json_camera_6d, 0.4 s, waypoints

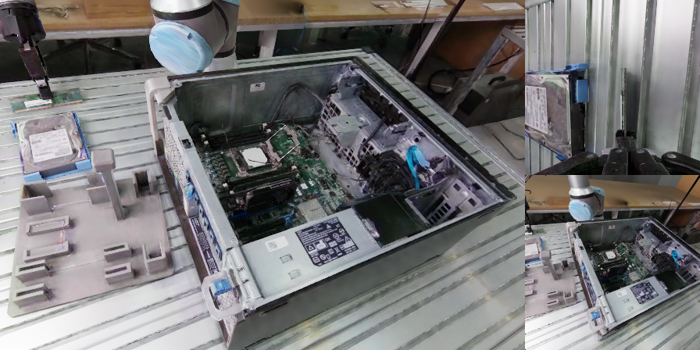R -470 -176 689, 22 95 21, -47 -8 88, 2. Camera 494, 16 -65 -74
{"arm": {"position": [-0.470, -0.176, 0.689], "rotation": [-0.854, 0.288, -0.433, -0.473, -0.085, 0.877], "gripper": 0.002}}

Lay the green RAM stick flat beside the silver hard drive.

{"arm": {"position": [-0.477, -0.195, 0.691], "rotation": [-0.855, 0.290, -0.431, -0.476, -0.105, 0.873], "gripper": 0.030}}
